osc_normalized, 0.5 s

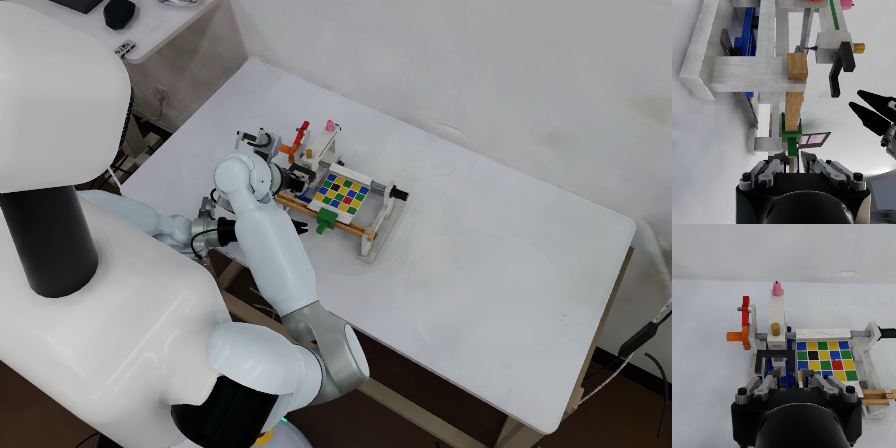R 514 64 179, 65 6 -76, 7 -100 -1, 29. L 454 29 91, 55 -83 1, -1 0 100, 23. Camera -99 -422 1183, 46 30 -84, 52 -85 -2

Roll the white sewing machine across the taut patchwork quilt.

[0.120, -0.003, -0.106, -0.004, -0.005, -0.005, 0.48, 0.000, 0.000, 0.000, 0.000, 0.000, 0.000, 0.47]
